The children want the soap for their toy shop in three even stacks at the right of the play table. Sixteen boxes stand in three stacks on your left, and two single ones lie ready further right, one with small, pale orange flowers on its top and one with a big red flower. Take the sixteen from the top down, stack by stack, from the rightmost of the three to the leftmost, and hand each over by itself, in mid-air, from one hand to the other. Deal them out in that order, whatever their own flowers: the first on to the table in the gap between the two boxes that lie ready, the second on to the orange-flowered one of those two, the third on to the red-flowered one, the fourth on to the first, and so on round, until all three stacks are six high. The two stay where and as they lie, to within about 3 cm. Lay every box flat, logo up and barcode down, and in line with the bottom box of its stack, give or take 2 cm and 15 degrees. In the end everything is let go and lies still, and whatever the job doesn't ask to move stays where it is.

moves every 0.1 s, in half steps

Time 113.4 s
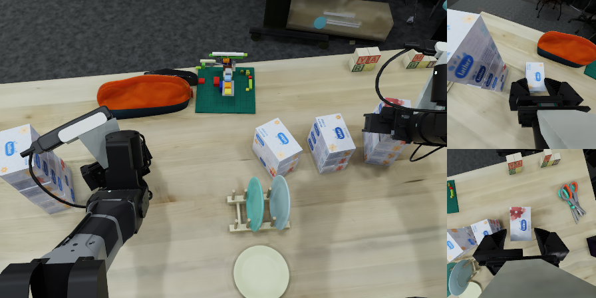C560 R594665358507585552599500487089 L436674347456559568584500554054

R498458482 L531494475487514492490
R497432473 L540466470489522493490
R497394475510500499500 L555442474493540495490
R496368479516500498500 L564416485498556496490
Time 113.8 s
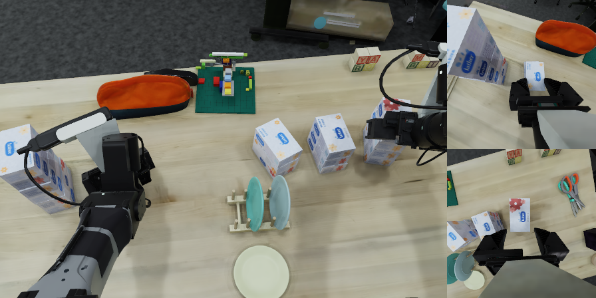C560 R594660351506589546599500487089 L440674340466569564589502546054

R489368477516500498495 L575400494504570498490
R481378472514500498495 L580382503512576499490
R457402469514488500500 L589366512518580500490
R435418468514478500500 L591350516524580501490
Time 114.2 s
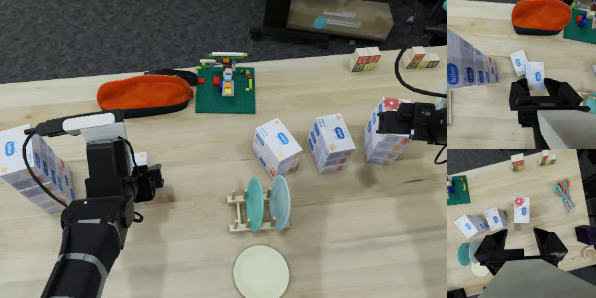C560 R590646345505587548600500491085 L451670333493578562599499513054

R417434466514456502500 L590342520530580501490
R409444467514436502500 L591344516532580502490
R401452467516422502500 L593352511532580502490
R391458465516412502500 L596356505532580502490
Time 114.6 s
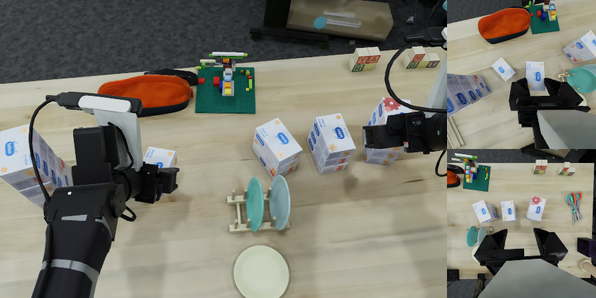C560 R577641340490586551598501519085 L465660331520579559597494476054

R385466463514408504500 L598360503532580500490
R384474461511406505500 L602366502532580500490
R382476462513404506500 L607380500530580499490
R381476464515404508500 L613390497528582499490
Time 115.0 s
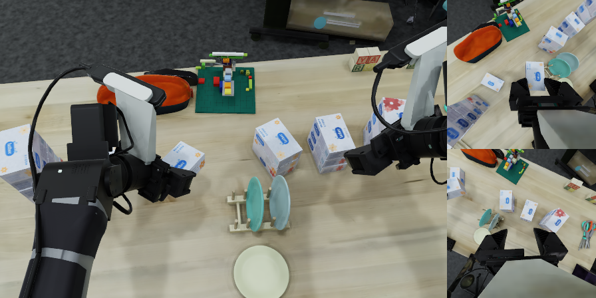C560 R561640334466584542580502560085 L478650328542578547582490444054

R381478468513404510500 L613396495530582499490
R381482468511404509500 L613398497530582497490
R383482471513404512500 L611406495530580497490
R387480471513406514500 L611412497531580495490
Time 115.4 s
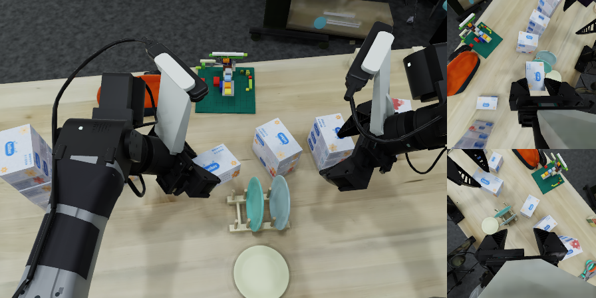C560 R544641329448583521544505590085 L494644325557578526555488417054

R402478477512408515500 L599422499531578493490
R413476482512408515500 L586430502531578491490
R435476489514422516500 L566436507531564491490
R447476492516436516500 L553440510533554490490
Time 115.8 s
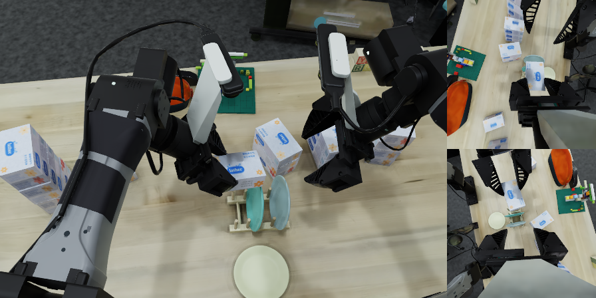C560 R533641326441581497505507600085 L505642324563577505525486404054

R465474492515460514500 L539440509531536489490
R474474495513476512500 L529442507529524489490
R483478494507486509500 L524444505525516489490
R485482494503490508500 L522444504523512491490
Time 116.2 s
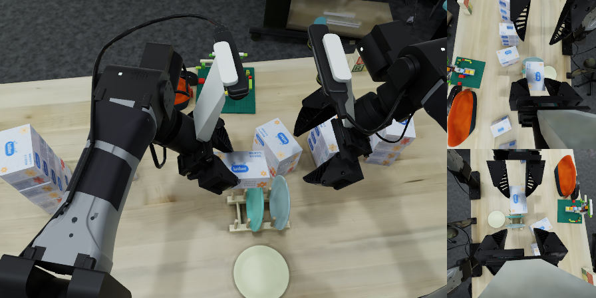C560 R531640326439579494493502600085 L506641325564577502515490402054

R485484494501492506500 L522446504521510490490
R485486494501494506500 L521446506521508490490
R487488494501496506500 L518456504517506492490
R493492495 L512468501513504493490
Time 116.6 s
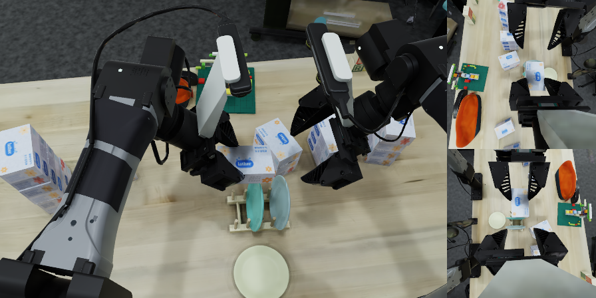C560 R530639325438578493491502600085 L509637326567575504512494401054

R496494498 L506476501511502495490
R498496500 L502480498508500497490
L500484496
L498492496
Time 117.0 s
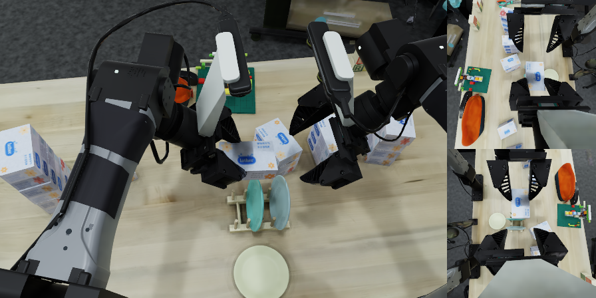C560 R529638325437577493490501600085 L509634326568573507511499401054

L498500498
L500506500
L498508500
L498508500
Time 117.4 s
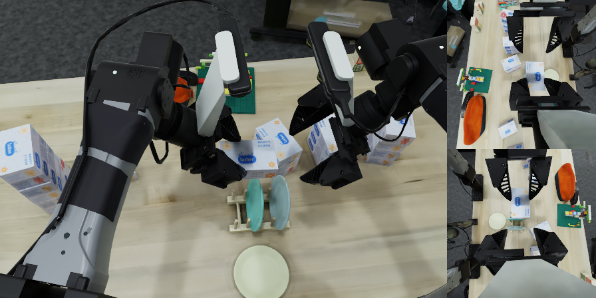C560 R529638325437577493490501600085 L509634326568573507511500401054

L498508500
L498508500
L498508500
L498508500
L498508500
L498508500
R490496497500502498500 L498506500
R479494494502502496500 L498506500
R461490491 L500506500
R452488495505506494500 L500506500
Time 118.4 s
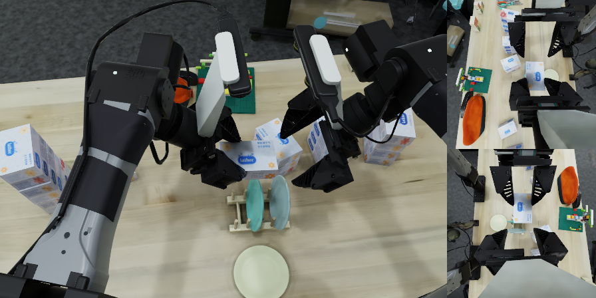C560 R524638323437577491487501599085 L509634326568573507511499401054

R456486497503508494500
R464490500500510496500
R477492505500512496500
R487496509500510496500
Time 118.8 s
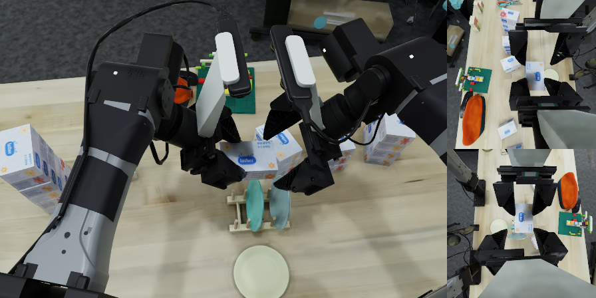C560 R517636321438578492488501599085 L509634325568573507511499401054

R495498509500508496493
R501498512502508496493
R503502510502506496491
R503502510502506496494
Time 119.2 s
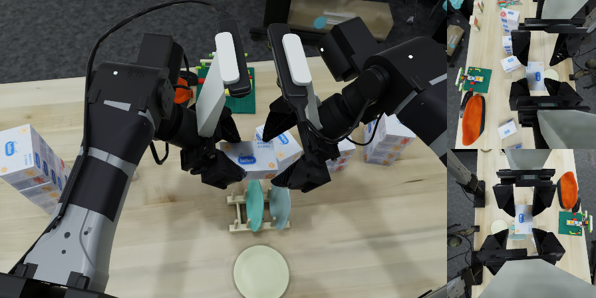C560 R516636321438578492489501599074 L509634326568573507511499401054

R503502510502504498467
R503502510502504498469
R503502508502504498485
R503500506
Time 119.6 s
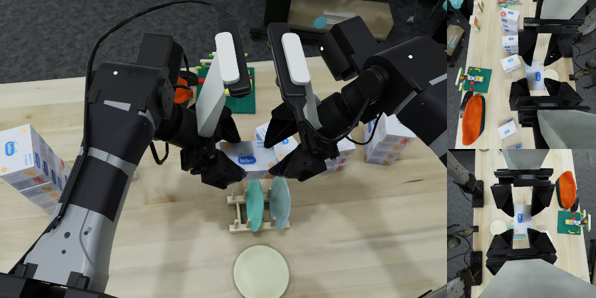C560 R516636322438578494490500600042 L509634326568573507511499401054

R502500502 L500502500500500502528
L500500500500500502528
L500500500500500502516
hold
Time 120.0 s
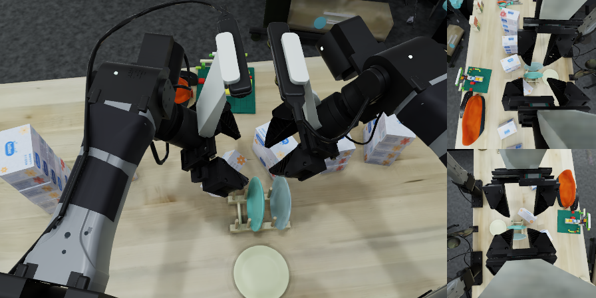C560 R517636323439579494491500600042 L509634325568573507511499401080

R506500501 L486498498
R514502502 L474496497
R528504505 L444500498500492500500
R541506509500502500500 L415504502504482498500
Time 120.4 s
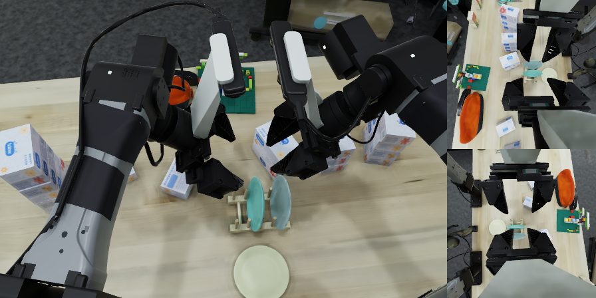C560 R518636324439579496493500600042 L505636325567574507515496401080

R551512514498514498500 L395516502504460496500
R553516514498524498500 L396520498509444495500
R551522516496534498500 L402522497507430495500
R550526522494544495500 L402530495501420494500
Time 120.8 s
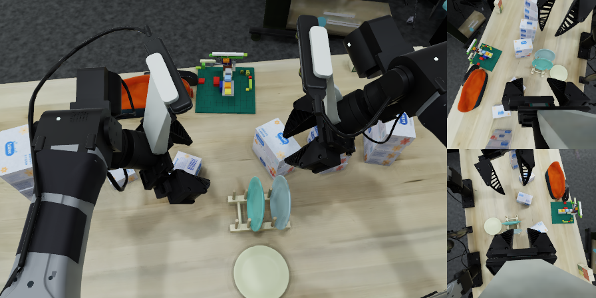C560 R525637329439579506505497600042 L488641327563571531542503409080

R545534525491550493500 L401546499495416493500
R545540527489554493500 L399558503491412493500
R543544529487556492500 L399564505491410493500
R545546531485558492500 L397568506491406493500
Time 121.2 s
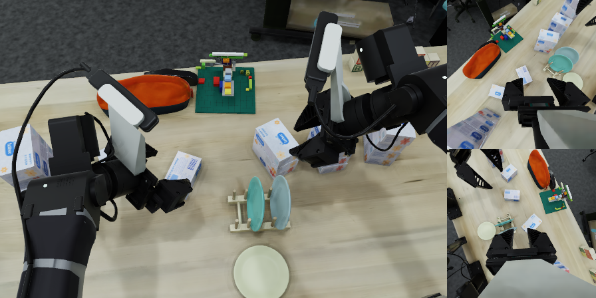C560 R530641336443579521530496595042 L473650329546568557576503435080

R543548533485560492500 L396570508493404493500
R544548535487560492500 L394574512493404493500
R545550533487560494500 L390576514493402493500
R545548533487560494500 L388578515495400493500
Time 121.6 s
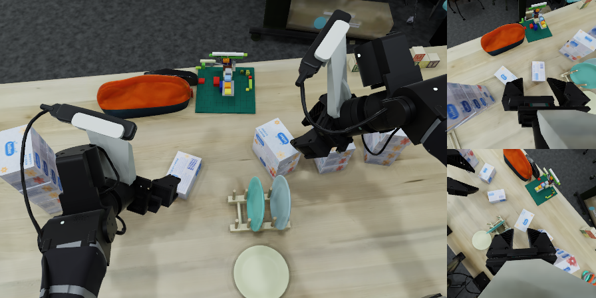C560 R534646344452581534555498584042 L460662333520566572596500474080

R543548531487560494500 L391576518496398496500
R543548531487560492500 L395580520496398498500
R541548525487560492500 L410578516494400497500
R538548520487560492500 L416568511496398500500
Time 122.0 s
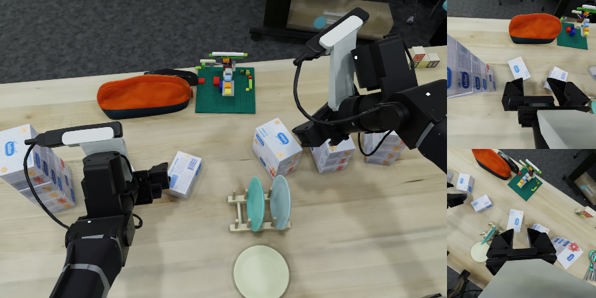C560 R539648351464582544576499564042 L449674338489567573598498517080

R531546510487550494500 L427542506500412502500
R528544505487540494500 L435520503503426506500
R524542501489526493500 L447492504507448507500
R516540498491516493500 L460474512511466507500
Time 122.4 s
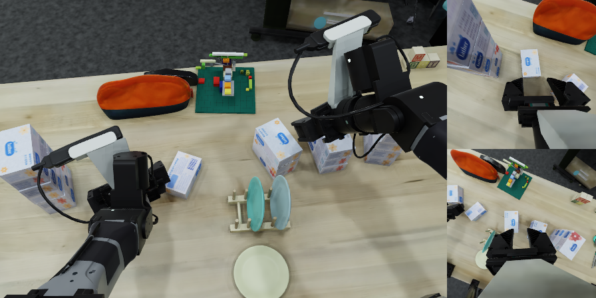C560 R542649352472583548587501550042 L444683336468570563589499546080

R513538495491508493500 L468464514511480507500
R509538493491504493500 L476468515509488507500
R509538493491504493500 L482470516509490507500
R509538493491502493500 L482470516507492507500
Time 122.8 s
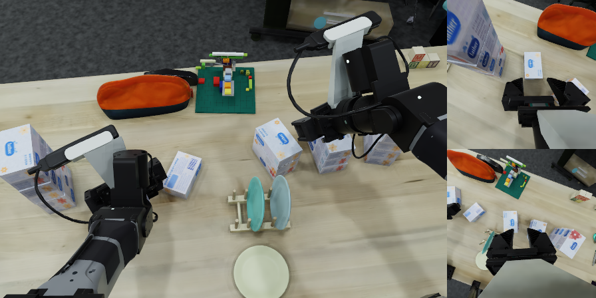C560 R542651353474584548588500548042 L442681337463568564586499550080

R507532493493502495500 L486476513506494505500
R504520496 L491488507
R502508498 L496498500
hold
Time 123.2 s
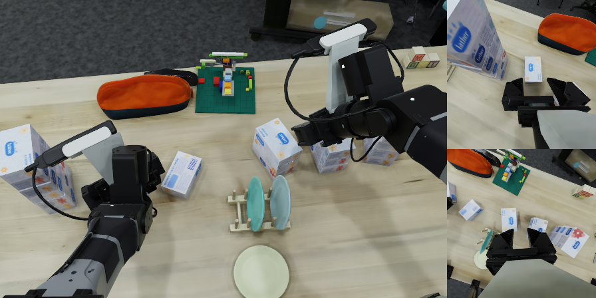C560 R543654352476586546588500547042 L441678338461566564585500552080

hold
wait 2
L510494501494508497500
L520490504487514492500
L549474514476532485500
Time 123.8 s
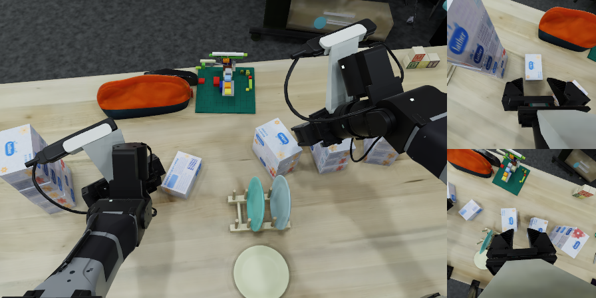C560 R543654352476586546588500547042 L442678337464572559587502550080

L572462524468548480500
L591458533462558480500
L603464536458564479500
L611476533456566481500
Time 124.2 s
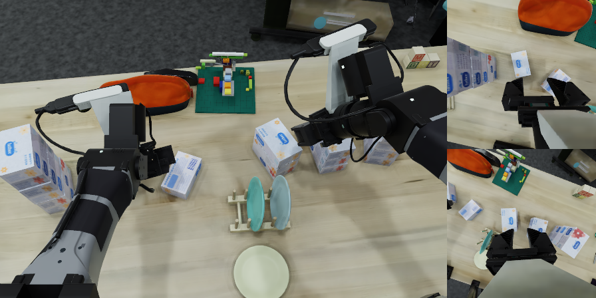C560 R543654352476586546588500547042 L452672340483588544596504528080

L617480531456568483500
L618492527453568487500
L614502527453568491500
L592520523454566495500
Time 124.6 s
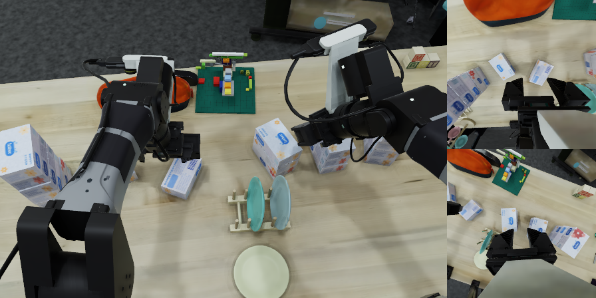C560 R543654352476586546588500547042 L468670344497598517600504496080

L572532518456564499500
L543534511466554500500
L527530507474544499500
L518516502486528496500
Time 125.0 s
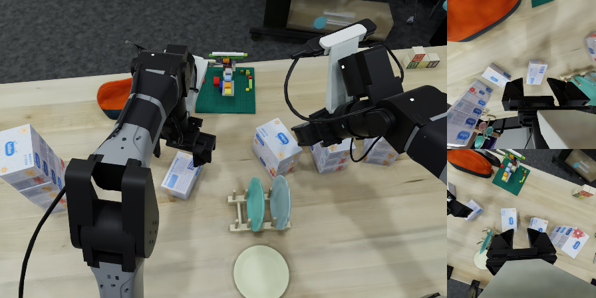C560 R543654352476586546588500547042 L473675346496600498596503472080

L514508502494518495500
L514504498496512496500
L515504496496508496500
L515506496496506496500
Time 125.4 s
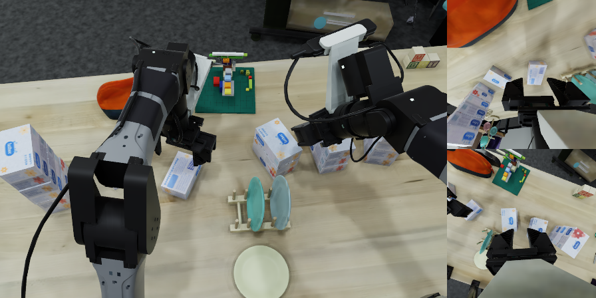C560 R543654352476586546588500547042 L474674347496600498595503468080

L513508493496506496500
L511508495496504496500
L509508495496502496500
L507506495
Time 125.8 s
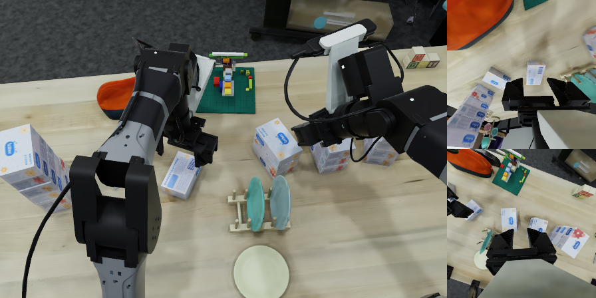C560 R543654352476586546588500547042 L475675346498600497594501466080

L504504496
hold
hold
hold
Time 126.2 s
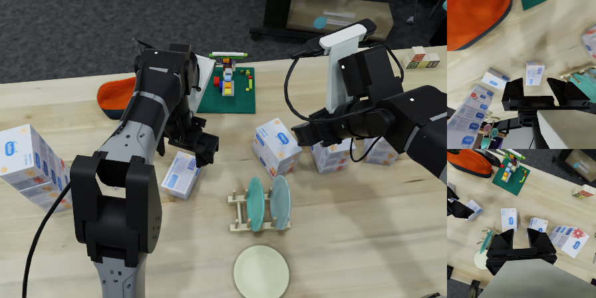C560 R543654352476586546588500547042 L476675346499600497594500466080

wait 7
L500516500
L502530502498500502500
L500554498
L500570500
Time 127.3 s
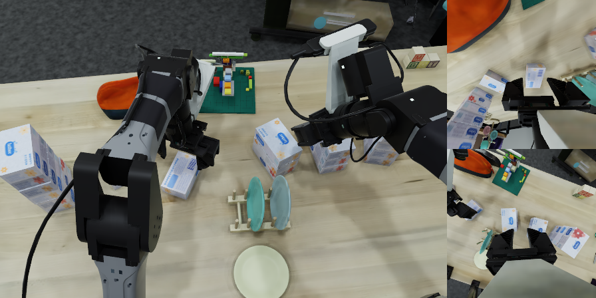C560 R543654352476586546588500547042 L476680347498600497594500465080

L498568496
L499558494
L498538496
L498526498
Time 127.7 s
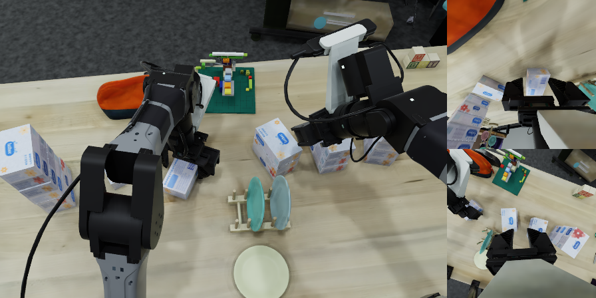C560 R543654352476586546588500547042 L476689346498600495594500465080

L498514500
L498510502
L498506502
L498506502
L498506502
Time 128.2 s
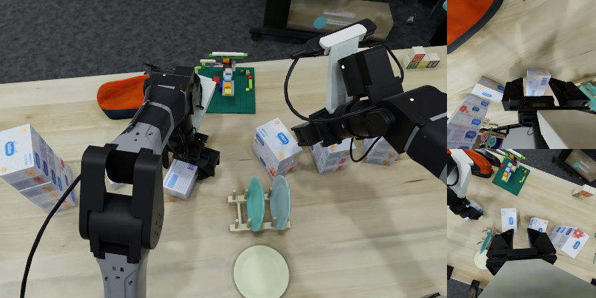C560 R543654352476586546588500547042 L476690346498600495594500465080

L498506502
L498506500
L498504500
hold
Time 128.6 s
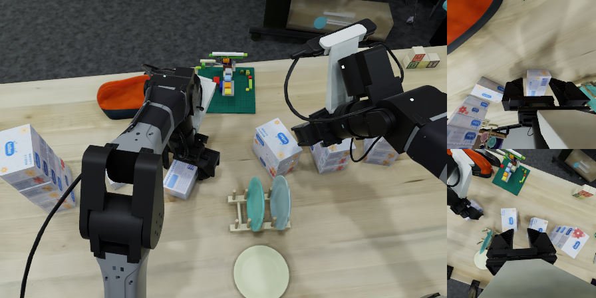C560 R543654352476586546588500547042 L476690346498600495594500465080

hold
hold
L500500500500500500462
L500498500500500500462
L500498500500500500483
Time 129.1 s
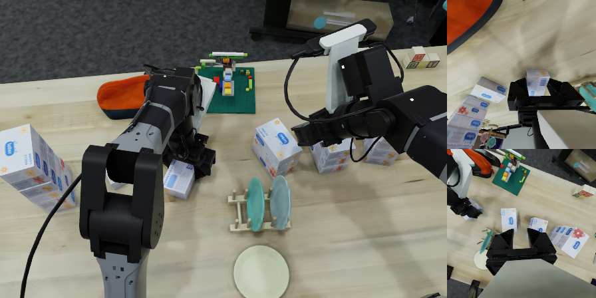C560 R543654352476586546588500547042 L476690346498600495594500465060

L500498500500500500484
L500498500500500500484
L500498500
L500490502
L500482504
L500462504
L499440506
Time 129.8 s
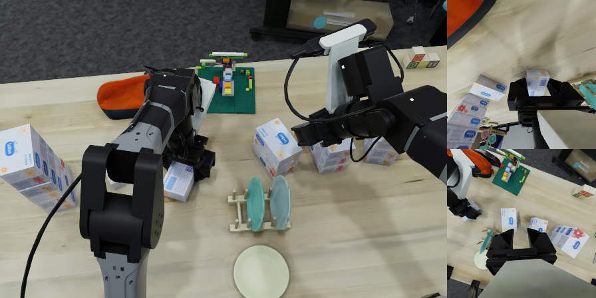C560 R543654352476586546588500547042 L476689343498600491594499465060

L500414516510502499490
L501396522514502498490
L502394520514502498490
L501392522516500498490
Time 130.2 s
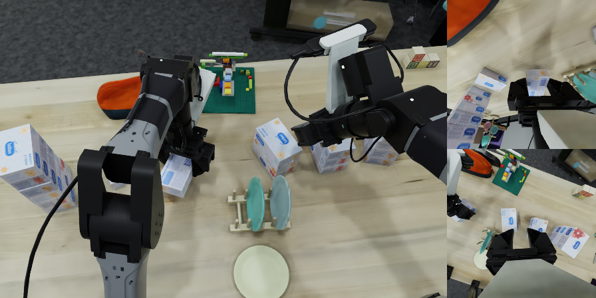C560 R543654352476586546588500547042 L476679343497599489594499465060

R495494493500500500540 L502406532521500496490
R489488489500500500540 L505422543525498495490
R470474477503504510521 L514420568536490486490
R455460467504508521500 L520410587545480477490
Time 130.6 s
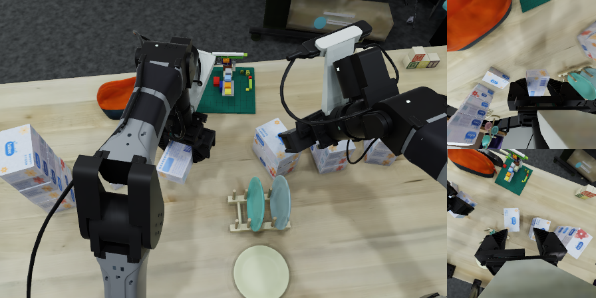C560 R540654350474585545588502548083 L477671349500600499594500466060

R446450464506516535500 L531402602550466463490
R441444469509520547500 L535396603552458452490
R441454469504520553500 L532388594549454439490
R442464465498518556500 L529374582548452433490
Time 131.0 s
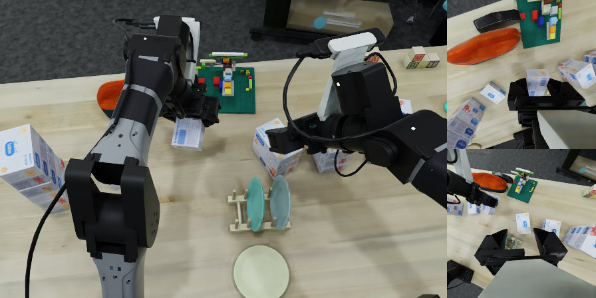C560 R531646347461574554589517541084 L482665367518595526598486483060

R444468461493514560500 L531360560543456426490
R446468460491512561500 L533356542539462422490
R451466456489508561500 L533354526534470417490
R451466454487506561500 L531354510528476413490
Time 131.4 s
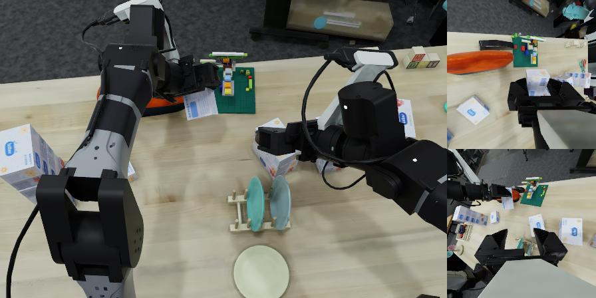C560 R523642344446561557584540536084 L486653378537579549591460495060

R456466449485502561500 L530354487524486412490
R456468445483498560500 L530352469522492414490
R462468441481494560500 L531356443517504417490
R465470438481490558500 L530358427515512421490
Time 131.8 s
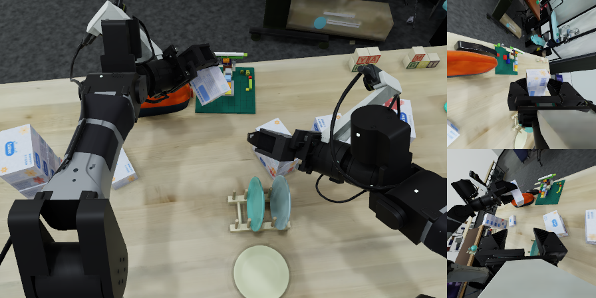C560 R516637337428540557565568534084 L490638379561547564565425493060

R469472432480486556500 L529370403510520429490
R472474426480484554500 L529382387508526432490
R479476423478480552500 L533398367505534440490
R483478422476478548500 L533412353502538448490
